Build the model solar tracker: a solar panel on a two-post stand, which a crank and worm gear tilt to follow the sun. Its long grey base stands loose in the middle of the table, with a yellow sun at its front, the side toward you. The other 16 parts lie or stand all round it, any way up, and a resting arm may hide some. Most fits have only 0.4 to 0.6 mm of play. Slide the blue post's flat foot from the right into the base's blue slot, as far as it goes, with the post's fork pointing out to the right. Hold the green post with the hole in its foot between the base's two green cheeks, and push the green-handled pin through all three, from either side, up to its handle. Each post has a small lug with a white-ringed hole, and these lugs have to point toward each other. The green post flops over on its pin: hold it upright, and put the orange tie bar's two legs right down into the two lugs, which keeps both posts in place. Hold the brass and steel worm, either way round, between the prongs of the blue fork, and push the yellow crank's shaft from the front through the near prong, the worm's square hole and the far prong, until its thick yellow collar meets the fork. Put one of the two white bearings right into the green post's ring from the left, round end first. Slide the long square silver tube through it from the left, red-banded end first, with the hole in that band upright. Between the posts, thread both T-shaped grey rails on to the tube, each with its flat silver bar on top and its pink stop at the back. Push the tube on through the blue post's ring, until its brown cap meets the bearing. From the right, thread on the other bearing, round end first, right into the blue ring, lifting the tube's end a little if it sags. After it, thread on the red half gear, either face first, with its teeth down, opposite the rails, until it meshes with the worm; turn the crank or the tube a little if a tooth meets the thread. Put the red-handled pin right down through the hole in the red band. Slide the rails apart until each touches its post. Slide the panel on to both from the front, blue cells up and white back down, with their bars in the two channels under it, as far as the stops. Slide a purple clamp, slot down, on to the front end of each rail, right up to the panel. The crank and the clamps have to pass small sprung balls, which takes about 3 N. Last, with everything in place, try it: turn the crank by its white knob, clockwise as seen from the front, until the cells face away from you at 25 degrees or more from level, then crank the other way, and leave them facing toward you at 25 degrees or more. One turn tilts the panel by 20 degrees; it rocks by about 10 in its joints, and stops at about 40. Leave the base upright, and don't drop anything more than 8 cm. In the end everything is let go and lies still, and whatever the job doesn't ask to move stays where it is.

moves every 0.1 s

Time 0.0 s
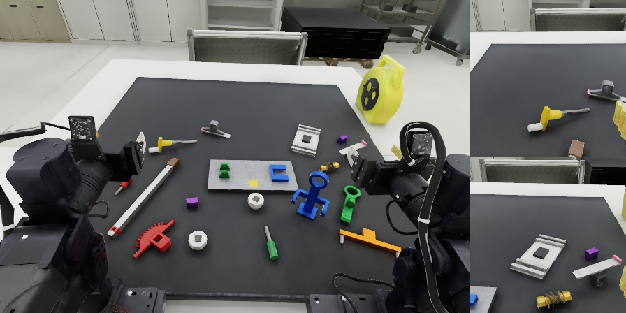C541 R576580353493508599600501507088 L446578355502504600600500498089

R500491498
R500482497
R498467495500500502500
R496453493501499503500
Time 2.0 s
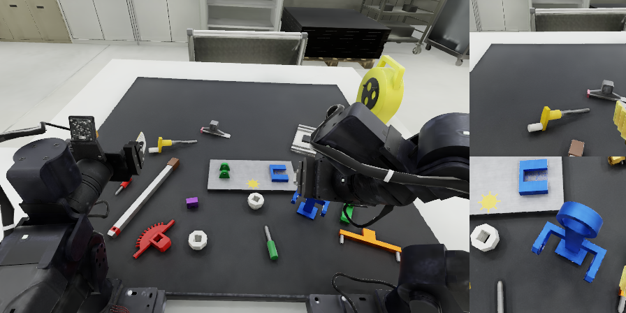C541 R546589336492573568599511499088 L446578355502504600600500498089

R492512482495513495500
R492507487498511497500
R494506488501513496500
R497507485501514493500
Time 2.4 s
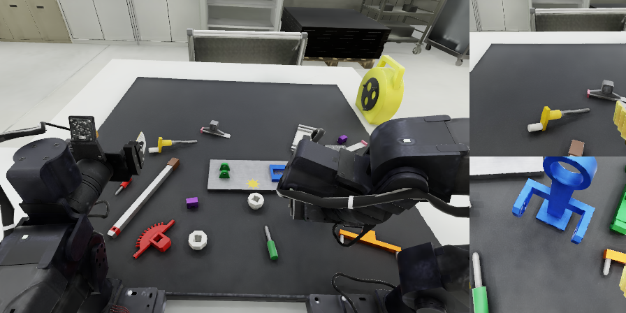C541 R547597328510580560599494491088 L446578355502504600600500498089

R497507484505515490500
R498507485508515489500
R493502490514514490500
R488499494517512492500
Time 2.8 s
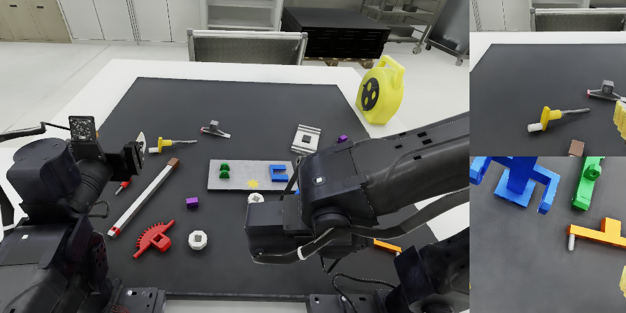C541 R549602321534574558594472481088 L446578355502504600600500498089

R479507506522509496500
R472515516525506500500
R477519527524506506500
R483520534521505512500
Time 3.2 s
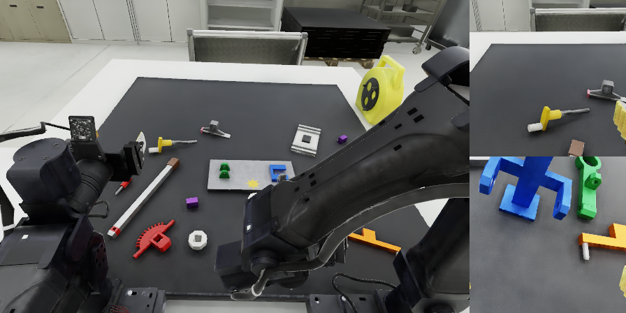C541 R543610325544559568590472466088 L446578355502504600600500498089

R492515534517505512500
R506511533514505507500
R511509528512504504500
R510504521510502501500
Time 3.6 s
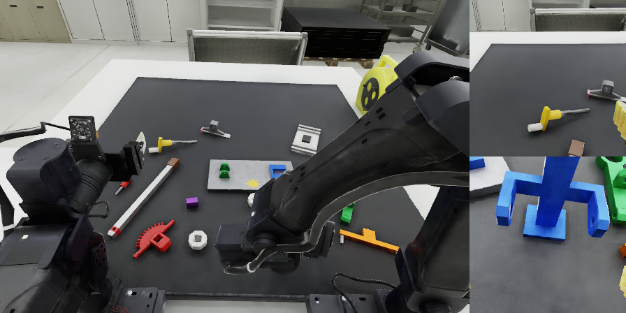C541 R543615334542557571589489456088 L446578355502504600600500498089

R510502518508501500500
R509503517508501501500
R509501514506501499500
R509499512506501499500
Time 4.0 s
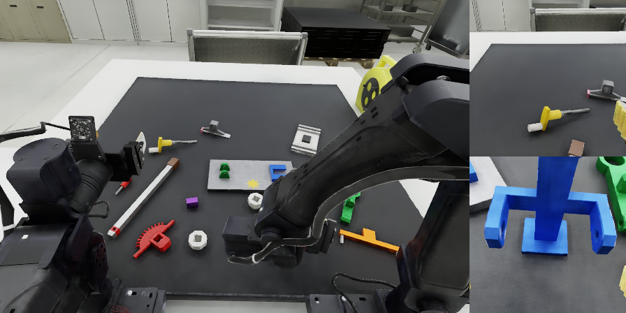C541 R546617338542555572588494453088 L446578355502504600600500498089

R508499511506501499500
R508499511506501499500
R508498510506501500500
R508499510505501500500
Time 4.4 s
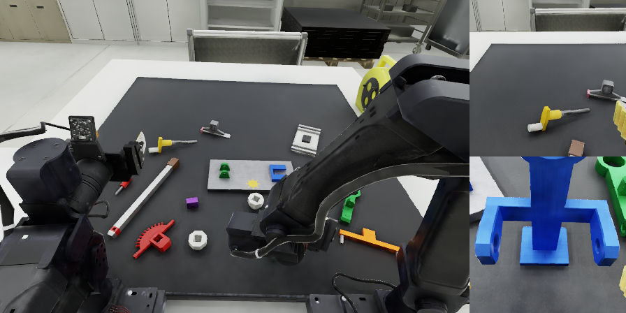C541 R547618340543553573587497451088 L446578355502504600600500498089

R508498510505501500500
R506497509505501499500
R504496507504500499500
R502495505504499499500
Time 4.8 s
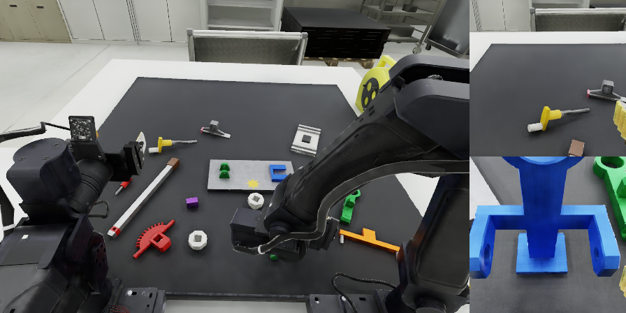C541 R549619341544553573586499449088 L446578355502504600600500498089

R502495504504499498500
R502495504504499499500
R501495504504499499500
R501496503
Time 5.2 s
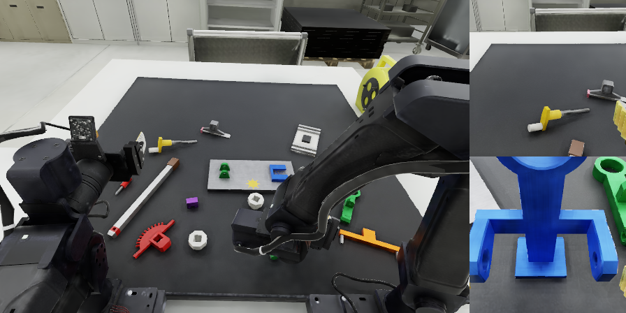C541 R549619342544551574587499450088 L446578355502504600600500498089

R500497503
R501498502
hold
hold
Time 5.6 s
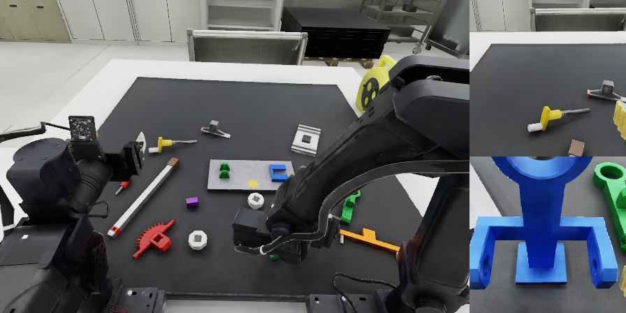C541 R550618342544549575587499450088 L446578355502504600600500498089

hold
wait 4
R499500501
R499500503500500502500
R499500502
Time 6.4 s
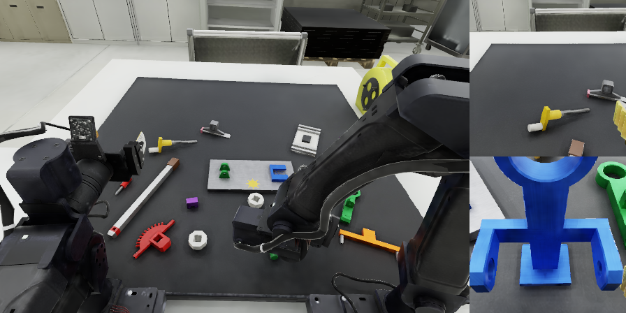C541 R549618343543550575587502450088 L446578355502504600600500498089

hold
hold
hold
hold
R503505506
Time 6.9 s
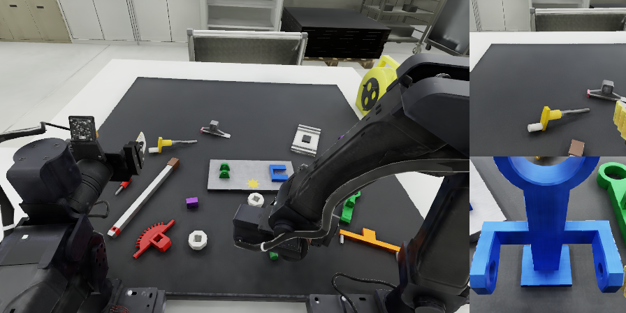C541 R549618344542550576587503450088 L446578355502504600600500498089

R506508511
R508508510
R508506508498499495500
R507505508498498496500
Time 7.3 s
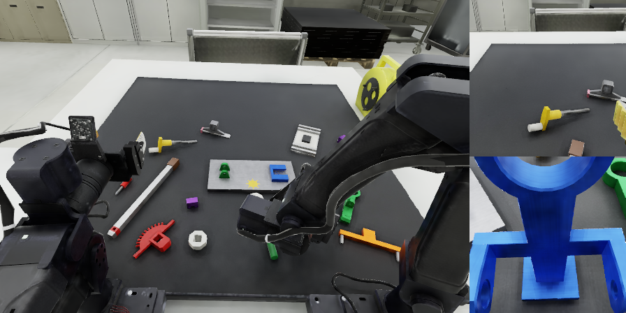C541 R551621347542551575586505449088 L446578355502504600600500498089

R506506507499499496500
R507505506498499495500
R505505506499499496500
R507506506499499496500
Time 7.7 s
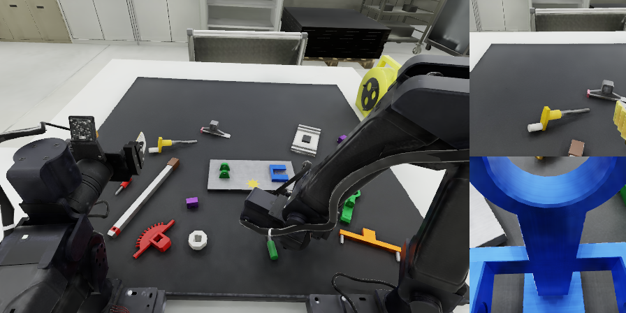C541 R552622350541551576586506449088 L446578355502504600600500498089

R507507505498499495500
R506506502498499495500
R504505500498499495500
R503504499498499496500
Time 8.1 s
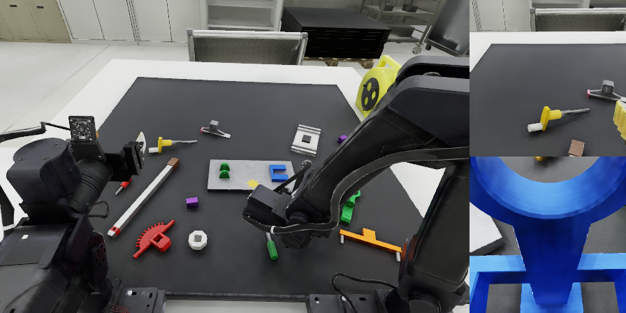C541 R553622351541551576586504450088 L446578355502504600600500498089

R503504499499500497500
R503504499
R503504499
R502503500
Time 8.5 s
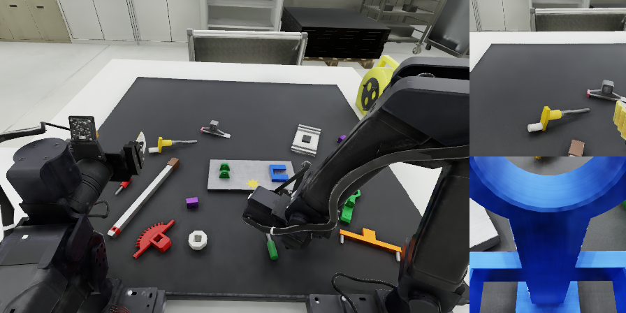C541 R553623351542551575587502450088 L446578355502504600600500498089

hold
hold
hold
R500500500500500500460
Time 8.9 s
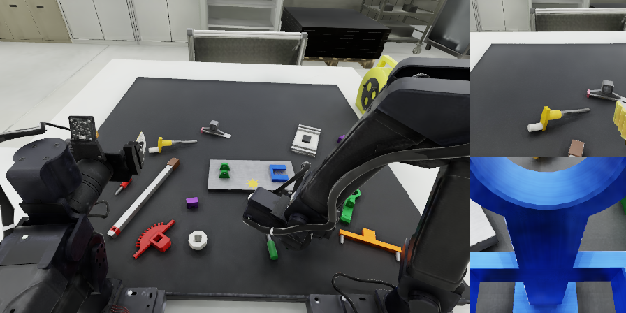C541 R554623351543550575587501450084 L446578355502504600600500498089

R500499500500500500460
R500499500500500500460
R500500500500500500460
R500500500500500500460
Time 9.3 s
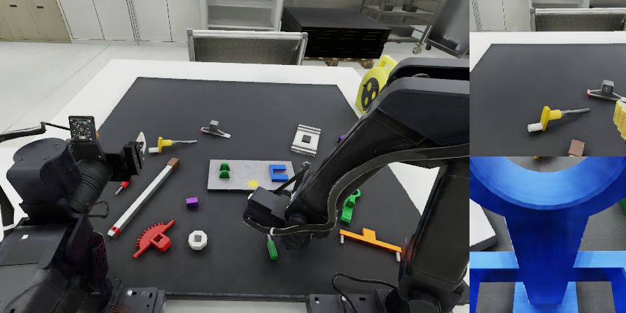C541 R554623351543550575587501450080 L446578355502504600600500498089

R499494500
R499488500
R498477500
R495466503502500504490
R490470506504500506490
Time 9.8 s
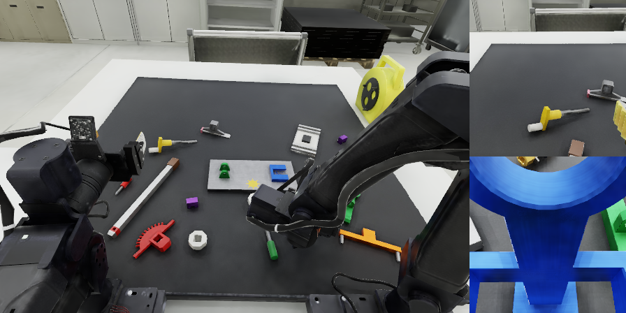C541 R556619349545551573586497450080 L446578355502504600600500498089

R488480508504500506490
R490489506503500504490
R492491505502500503490
R492491505502500503490
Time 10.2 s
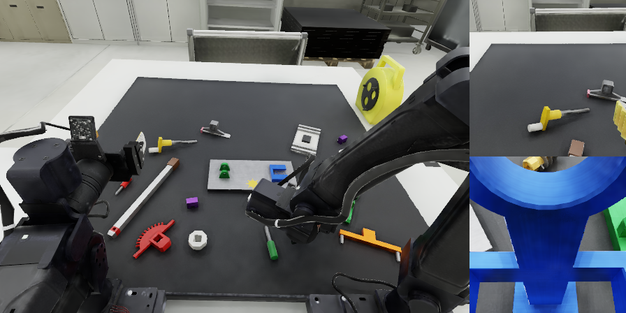C541 R555617349544551574586499450080 L446578355502504600600500498089

R492491505503500503490
R493492504503500503490
R496494503
R498496502
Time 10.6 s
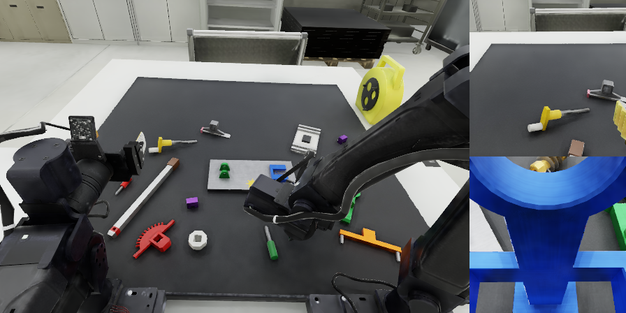C541 R553615350542551575586501450080 L446578355502504600600500498089

R499497501
R500498501
hold
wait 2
R498494502496499498490
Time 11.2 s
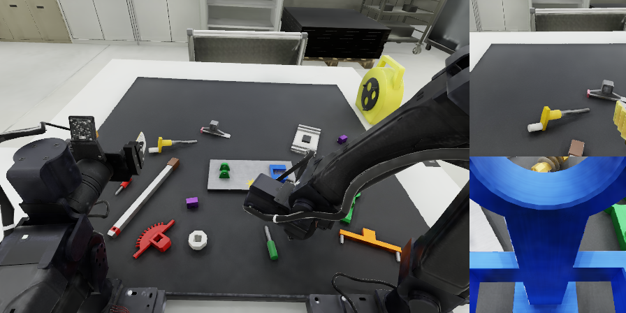C541 R553615351542551575586502450080 L446578355502504600600500498089

R496488503492498497490
R494488506487497496490
R492493507482495494490
R493500505477493493490
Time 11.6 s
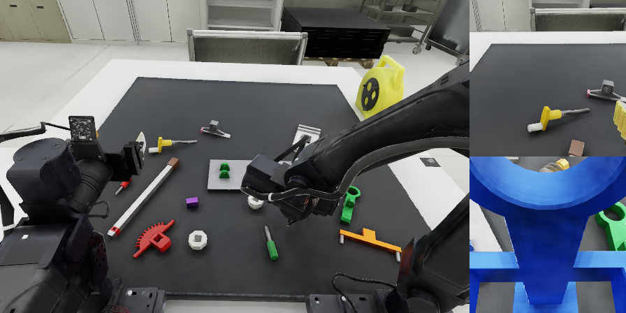C541 R553609353545555571587493451080 L446578355502504600600500498089

R493504504475491493490
R493507503473489494490
R493508502473488495490
R492509502472487495490
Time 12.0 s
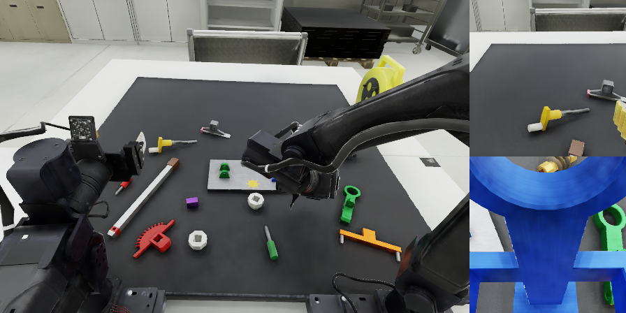C541 R552608355545568558589474462080 L446578355502504600600500498089

R492510501472486496490
R491511501472485497490
R492512500472484498490
R491512500473483500490
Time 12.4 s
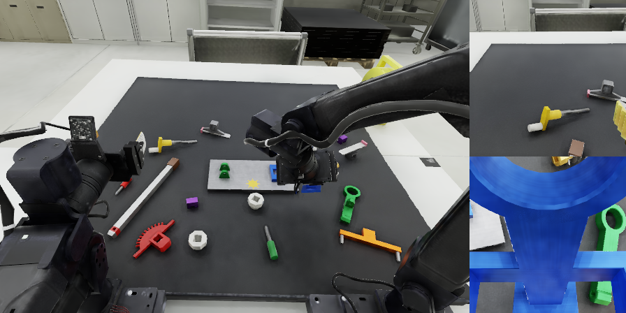C541 R551607357542578546591464479080 L446578355502504600600500498089

R490512500473482501490
R489512499473481503490
R488512499473481504490
R488511499474480506490
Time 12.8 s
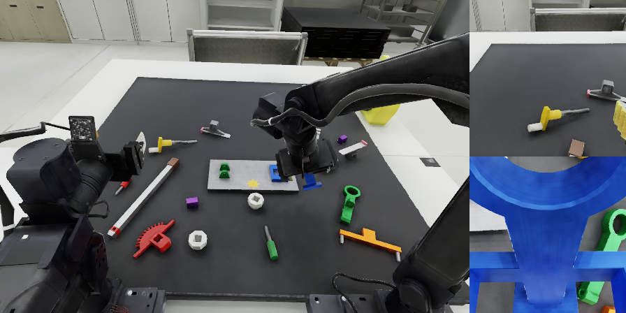C541 R551607359537586535592461499080 L446578355502504600600500498089

R487510500475480507490
R486509500476479509490
R485509500477478511490
R484508500478478513490
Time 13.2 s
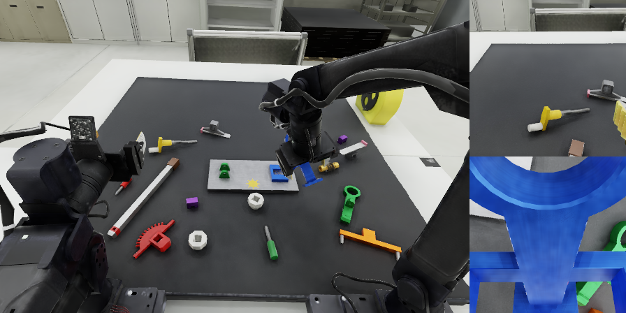C541 R550606361527594521592469524080 L446578355502504600600500498089

R483507500479477514490
R482507501481477516490
R482506501482476517490
R482505501483476519490
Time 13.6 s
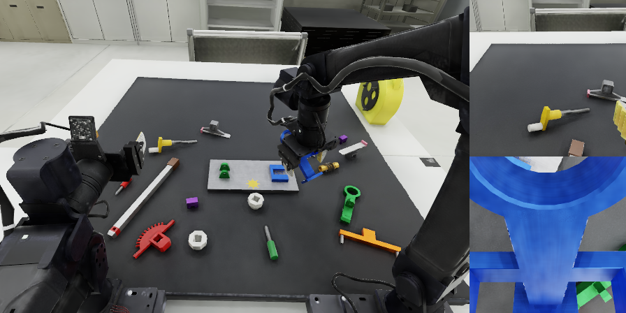C541 R549606363514598510588483545080 L446578355502504600600500498089

R481504501484476520490
R480503502486476521490
R480502503487476523490
R480501504489476524490
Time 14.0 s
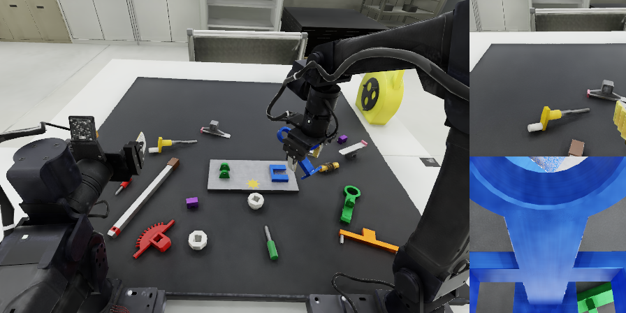C541 R549604366500600501578499562080 L446578355502504600600500498089

R480500505491476525490
R479499506493476526490
R479498507495476527490
R480498508497477528490
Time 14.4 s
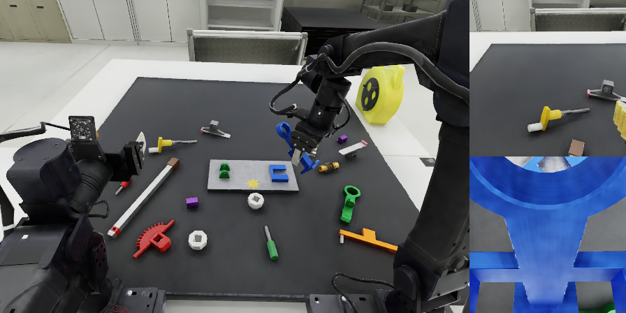C541 R549603370484599495563514576080 L446578355502504600600500498089

R480497508498478529490
R481496509500479530490
R481495510502479530490
R482494510503481530490
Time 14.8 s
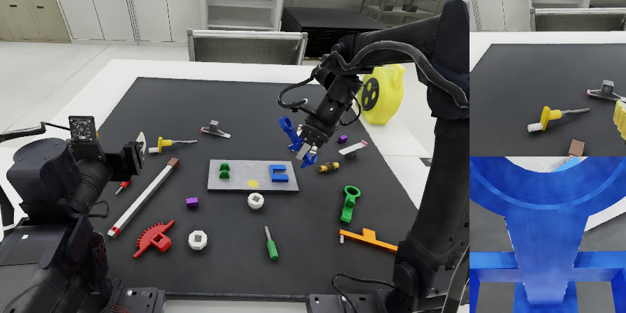C541 R549602374467594493545522587080 L446578355502504600600500498089

R482494509504483528490
R482495507504485526490
R482495506504487524490
R483495507504489523490
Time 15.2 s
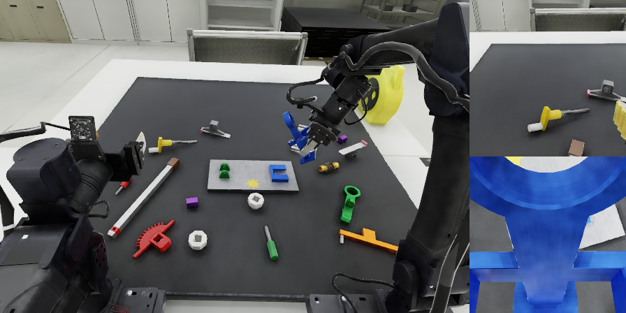C541 R550602377455589493530522593080 L446578355502504600600500498089

R484495507504490523490
R485495507504491522490
R484496504502494519490
R483496502500496517490
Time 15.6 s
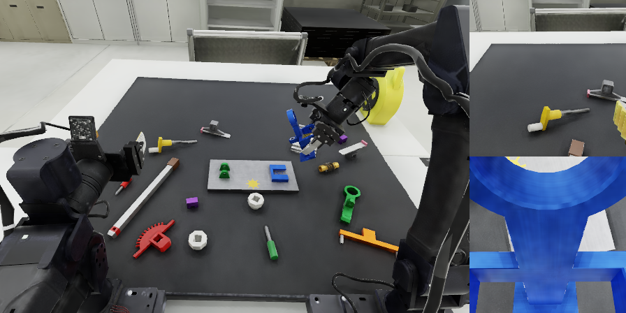C541 R550601379448585493521520596080 L446578355502504600600500498089

R483496501499498515490
R484496501498499514490
R485497501498499513490
R485497501498499512490
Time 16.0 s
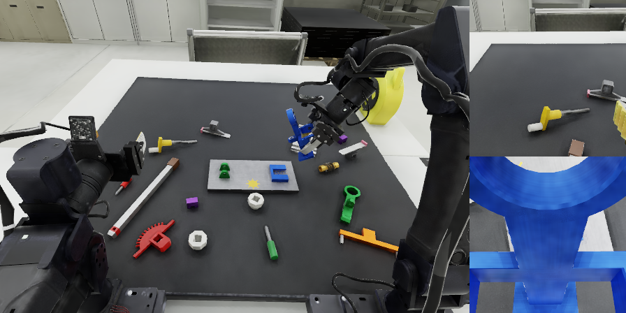C541 R549602379446584492519521596080 L446578355502504600600500498089

R486497500498500511490
R488494500499500510490
R490493500499500508490
R492495500499500506490
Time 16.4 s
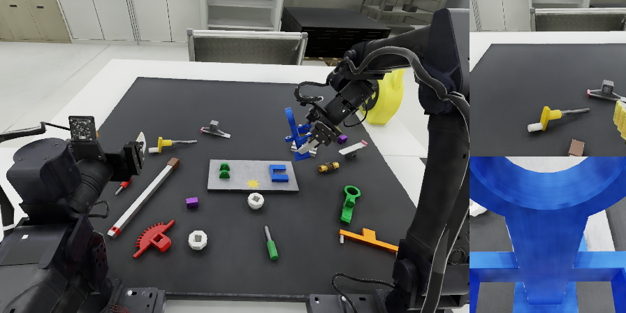C541 R547601379440580491517523596080 L446578355502504600600500498089

R495497500500501504490
R497498500
hold
hold
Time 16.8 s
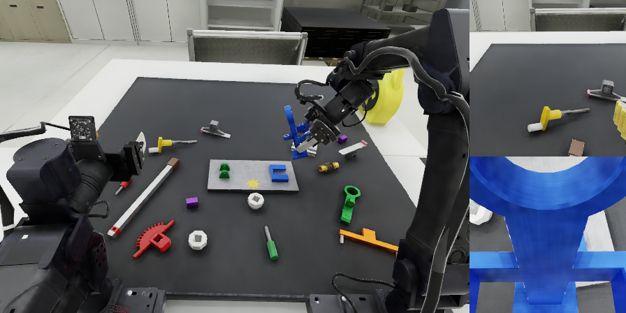C541 R546600379438578491516524596080 L446578355502504600600500498089

R501501498
R501501498
R501501498
R501501498
R501501498
hold
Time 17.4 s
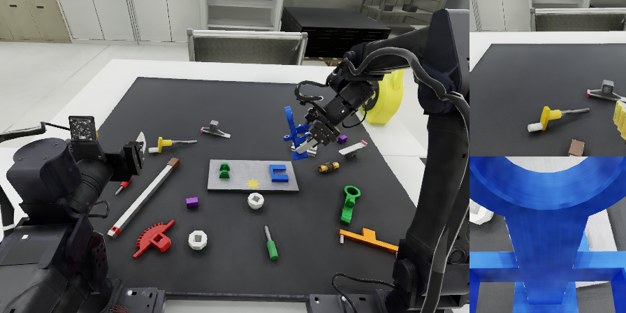C541 R546601379438578491517525595080 L446578355502504600600500498089

hold
R503499505505497505490
R506499510509494511490
R508502513513491516490
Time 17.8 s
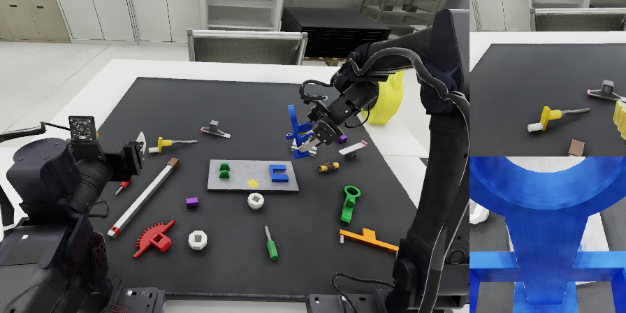C541 R548600381434575494515521597080 L446578355502504600600500498089

R507507514515489518490
R505516512516489520490
R504521509517489520490
R501527500513491519490
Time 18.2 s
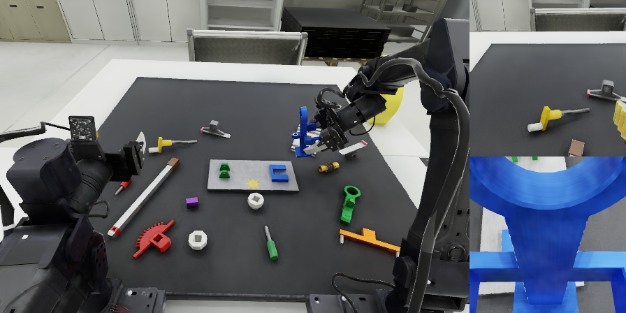C541 R552605385423563500505507600080 L446578355502504600600500498089

R498530494510493516490
R495528491507495513490
R495519493504496509490
R495515493501497507490
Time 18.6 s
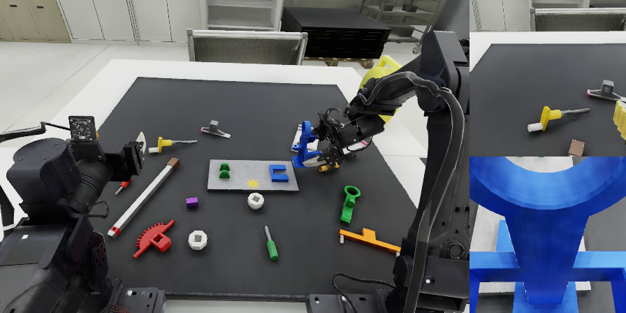C541 R552612383417555501501499600080 L446578355502504600600500498089

R495514493500498506490
R496516491499499505490
R497515492498499504490
R497514493498499504490
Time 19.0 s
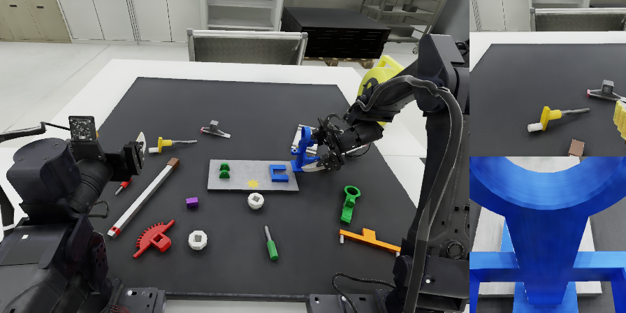C541 R551615381415553501500499600080 L446578355502504600600500498089

R496513494498499503490
R496514493497499503490
R495514492497499503490
R495513493497499503490
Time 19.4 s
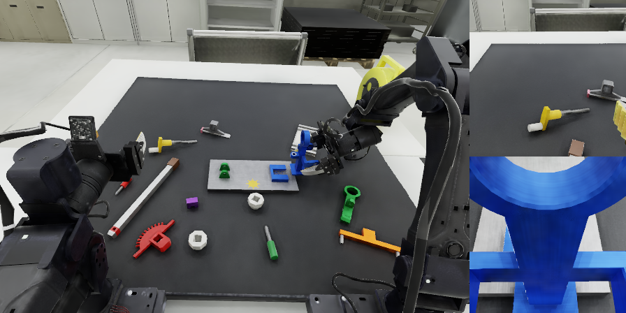C541 R551617380415553500500499600080 L446578355502504600600500498089

R496510494497499503490
R496507496498499503490
R496507496498499503490
R496507496498499503490
R496507496498499502490
